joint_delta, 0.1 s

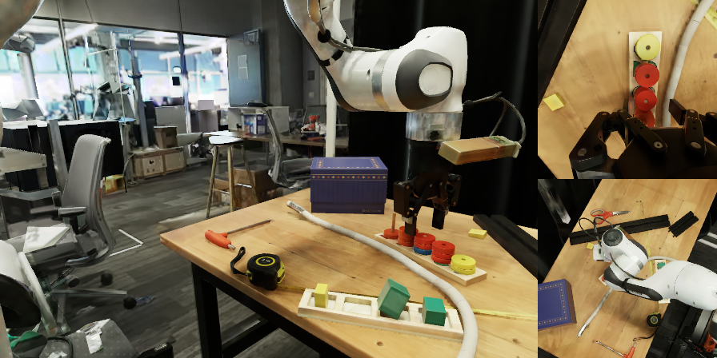R joints 17 36 -19 -98 16 132 -85, 673 1 59, 0 0 -100, -97 26 1, 62. Camera 67 -297 316, 61 76 -24, 77 -63 -4

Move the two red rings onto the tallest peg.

R499512502503503508498501
